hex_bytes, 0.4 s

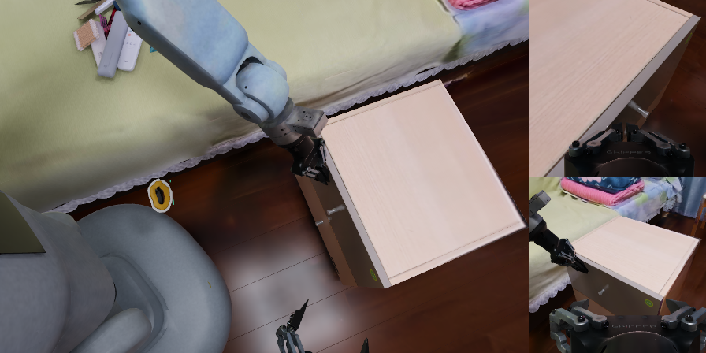R 118 574 -61, 43 57 70, 85 2 -53, 103. L 145 740 209, 51 81 -30, -51 0 -86, 7. Camera 1067, 1 96 29, 100 -1 0

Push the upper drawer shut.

80080080080080080000074D9A754C7F98057F87D4
